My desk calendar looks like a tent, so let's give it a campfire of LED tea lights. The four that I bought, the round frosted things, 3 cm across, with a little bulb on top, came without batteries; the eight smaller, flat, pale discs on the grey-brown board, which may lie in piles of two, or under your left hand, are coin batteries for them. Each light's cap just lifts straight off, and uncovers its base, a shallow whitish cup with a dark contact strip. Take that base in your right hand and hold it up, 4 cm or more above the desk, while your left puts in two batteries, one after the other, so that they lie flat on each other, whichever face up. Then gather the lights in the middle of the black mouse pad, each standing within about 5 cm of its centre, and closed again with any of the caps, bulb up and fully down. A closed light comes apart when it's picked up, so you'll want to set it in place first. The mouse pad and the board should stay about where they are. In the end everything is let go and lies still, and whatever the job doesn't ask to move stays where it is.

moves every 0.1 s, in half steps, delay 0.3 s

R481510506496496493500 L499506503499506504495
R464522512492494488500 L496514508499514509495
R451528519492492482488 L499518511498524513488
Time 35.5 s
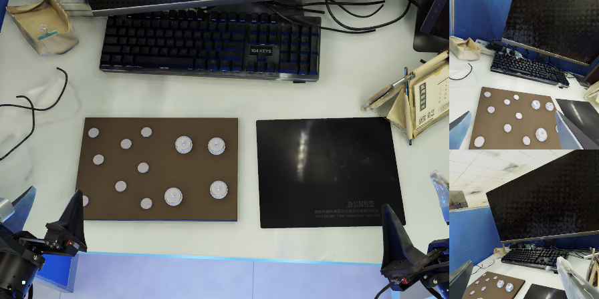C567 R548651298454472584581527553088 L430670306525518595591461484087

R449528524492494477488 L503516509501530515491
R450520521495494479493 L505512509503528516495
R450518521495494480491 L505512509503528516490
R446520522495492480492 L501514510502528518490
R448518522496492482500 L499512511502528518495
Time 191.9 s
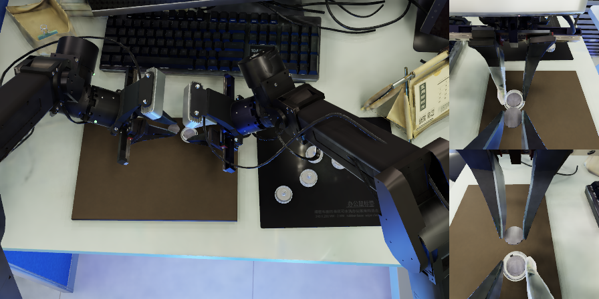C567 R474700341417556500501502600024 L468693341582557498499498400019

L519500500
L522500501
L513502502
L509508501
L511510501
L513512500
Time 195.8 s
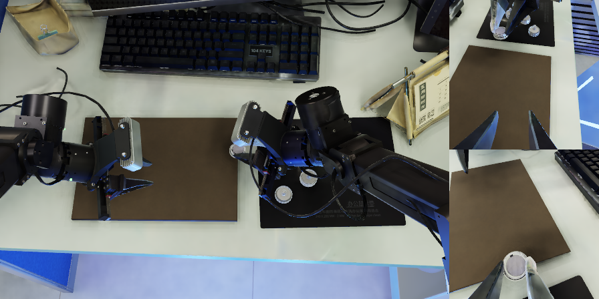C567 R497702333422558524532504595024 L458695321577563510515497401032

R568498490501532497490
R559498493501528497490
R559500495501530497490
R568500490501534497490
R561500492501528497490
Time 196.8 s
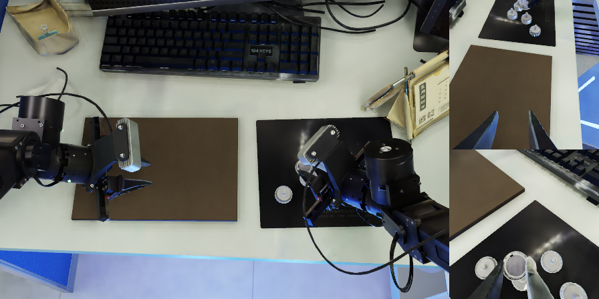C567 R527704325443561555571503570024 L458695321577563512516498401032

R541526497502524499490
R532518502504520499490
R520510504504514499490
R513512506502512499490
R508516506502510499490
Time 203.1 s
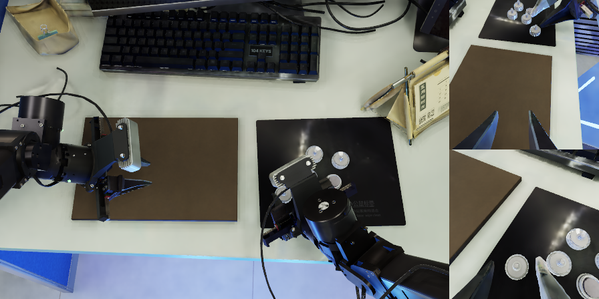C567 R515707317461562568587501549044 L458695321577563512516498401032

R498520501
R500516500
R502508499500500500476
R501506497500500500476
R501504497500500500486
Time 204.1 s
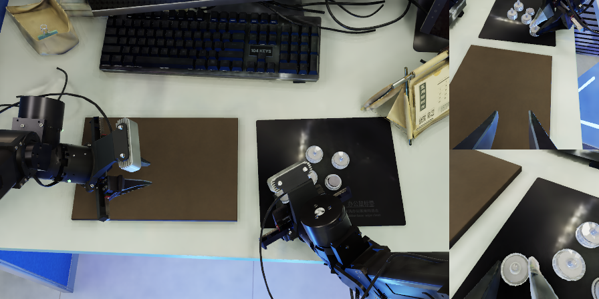C567 R515714318461561569587501549029 L458695321577563512516498401032

R511476501492498496490
R522470501487500494490
R546480499480498490490
R566494495474496486490
R557500493477496487490
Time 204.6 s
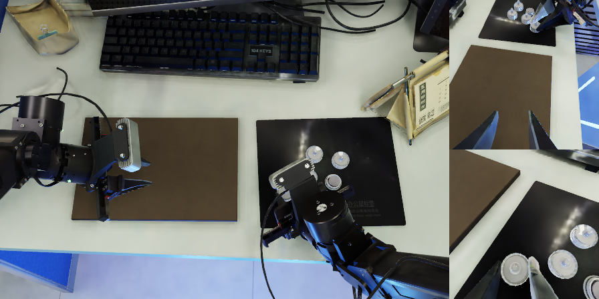C567 R517709319462563568588502548029 L458695321577563512516498401032

R547504490479494488490
R544506493480494490490
R542504494482496491490
R532504494485494492490
R523502494490494495490
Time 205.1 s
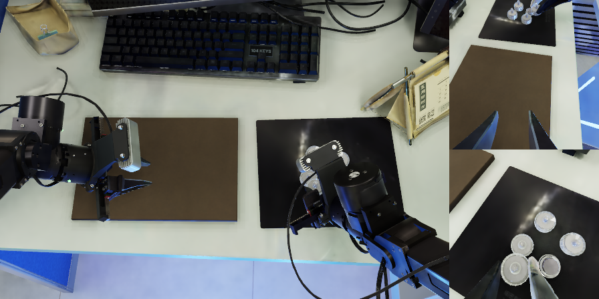C567 R531708319469576557588501547029 L458695321577563512516498401032

R518502496492496496490
R513504496492496496490
R512502498493496498490
R511504496493496498490
R511506496491496499490
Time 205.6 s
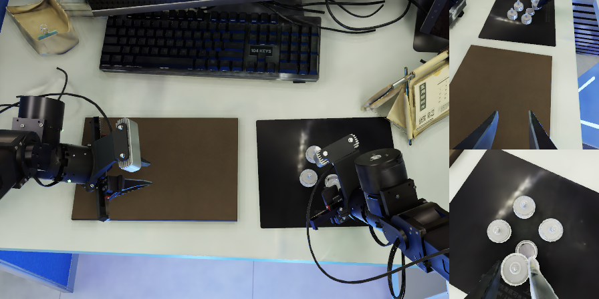C567 R537708319473582551588501547029 L458695321577563512516498401032

R511506496491496499490
R507504496493496498490
R503502495
R498500494
R496500495
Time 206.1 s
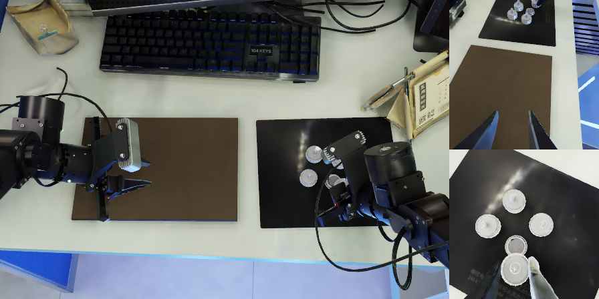C567 R541709319474584547588501547029 L458695321577563512516498401032

R497500497
R497500497
hold
hold
hold
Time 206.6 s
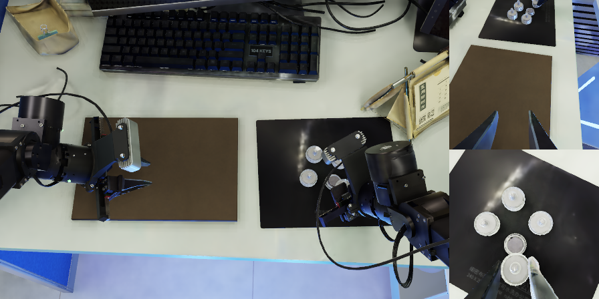C567 R541709319474585546588501548029 L458695321577563512516498401032

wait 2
R489500516
R479500532
R478504535
R483510531
R492514520
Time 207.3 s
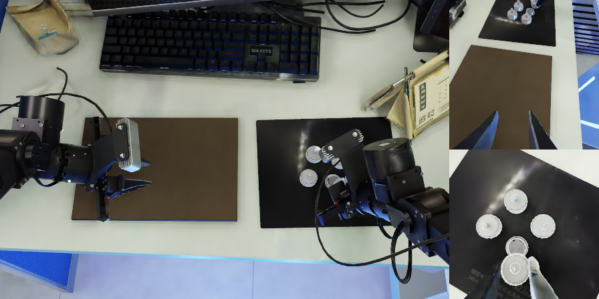C567 R539709322473585545587502550029 L458695321577563512516498401032

R499516509
R503512501
R504508499
R505502496
R506502494
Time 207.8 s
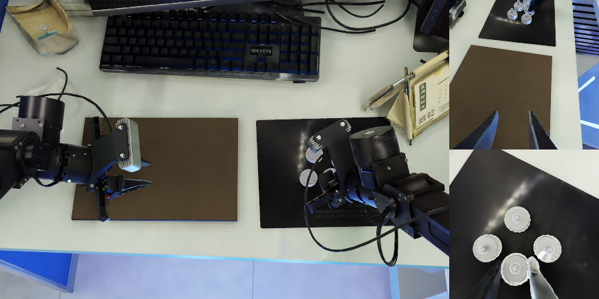C567 R536712325472585544587502550029 L458695321577563512516498401032

R506502494507502502490
R506500494513502506490
R504500494516502509490
R503498497518502511490
R501498497513502508490
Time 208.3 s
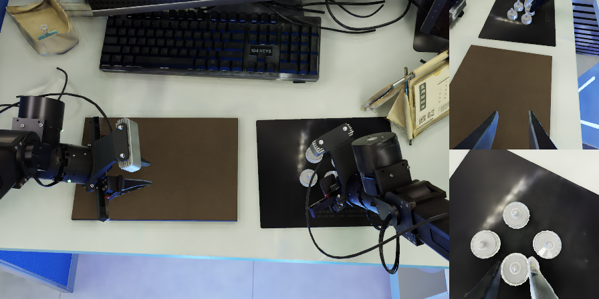C567 R537713324472584547587501549029 L458695321577563512516498401032

R502500499508502506490
R502502499510500505490
R501502497513500508490
R501502497521502512490
R503502497529502516490
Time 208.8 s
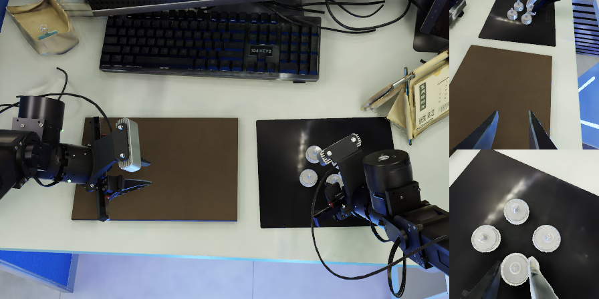C567 R538713323467576556587502549029 L458695321577563512516498401032

R502502499520502510490
R500500500508500506490
hold
hold
hold
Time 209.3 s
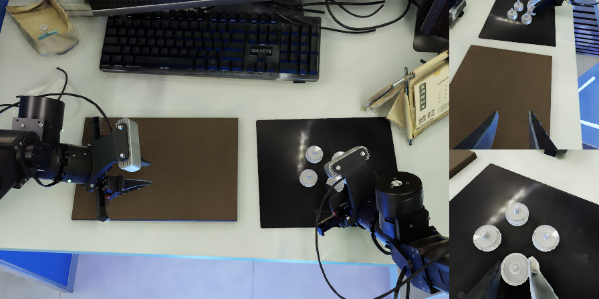C567 R538713322462564566587501550029 L458695321577563512516498401032

hold
R500500500500502500514
R500500500500502500514
R500500500500502500510
hold
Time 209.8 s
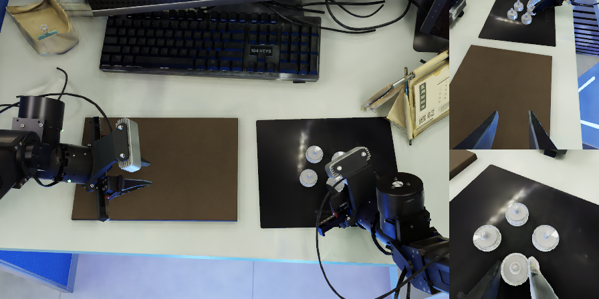C567 R538714322461564566587501550031 L458695321577563512516498401032

hold
hold
hold
hold
hold
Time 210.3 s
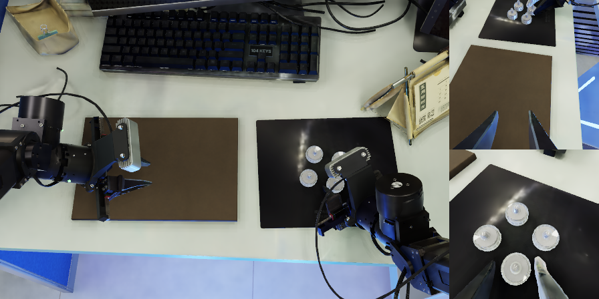C567 R538714322462564567587501549042 L458695321577563512516498401032

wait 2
R500486500
R500472500
R500464500
R501464497
R503456490496504499500
R504450486497510499500
R515446457497518499500
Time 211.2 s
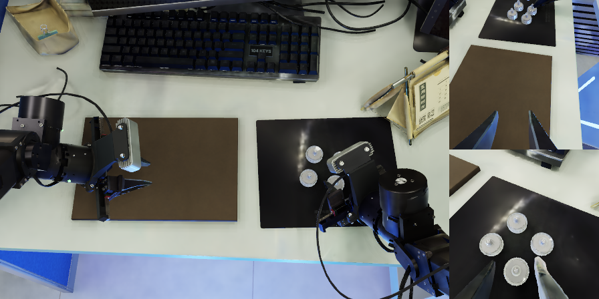C567 R538706323462563568587501549042 L458695321577563512516498401032

R526446432498524501500
R531472422496524499500
R529500429493520498500
R524512441493516498500
R521508455496512499500
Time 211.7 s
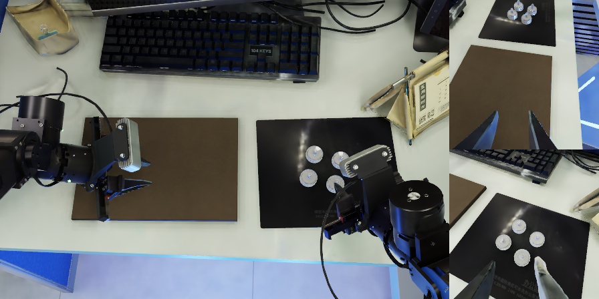C567 R540693314468560573592501539042 L458695321577563512516498401032

R516506471497508499500
R513506477497508499500
R511506477497508499500
R511506477497506499500
R511506482497506497500
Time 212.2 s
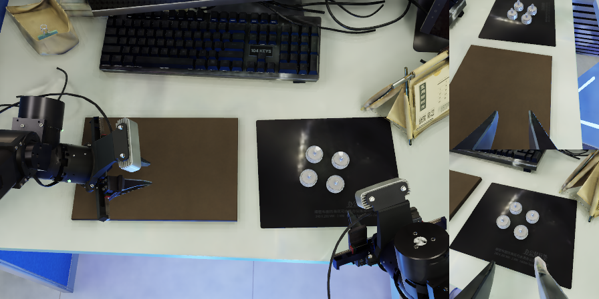C567 R544693303475561575595502530042 L458695321577563512516498401032

R511506482497506497500
R511504484499506498500
R511506484
R508506487
R506504492
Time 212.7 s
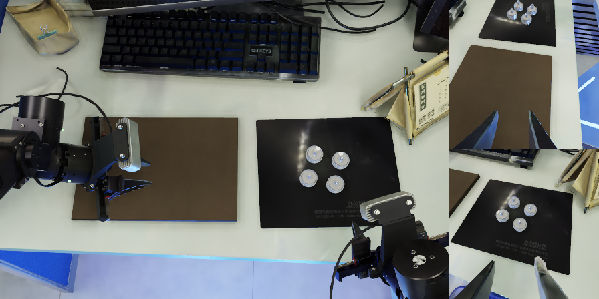C567 R545693298477560577596502527042 L458695321577563512516498401032

R505504496
R504502499
R504502499
R504502499
hold
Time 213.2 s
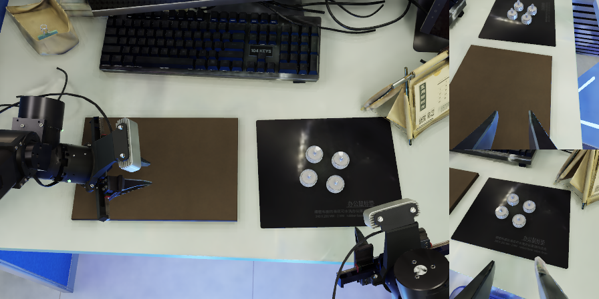C567 R546693297478560577597502526042 L458695321577563512516498401032

hold
hold
hold
hold
hold
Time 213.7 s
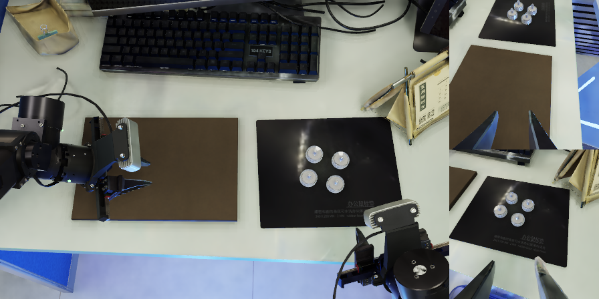C567 R546693297479561576597501526042 L458695321577563512516498401032

hold
hold
hold
hold
hold
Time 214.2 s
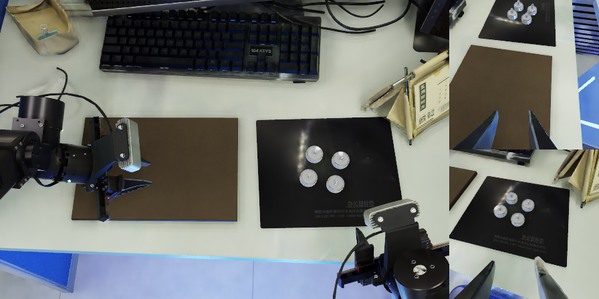C567 R546693297479561576597501526042 L458695321577563512516498401032

hold
hold
hold
hold
hold
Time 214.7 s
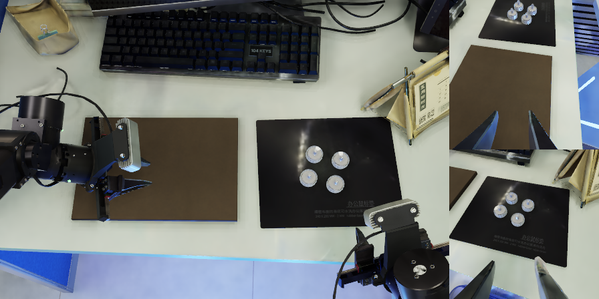C567 R546693297479561576597501526042 L458695321577563512516498401032

done
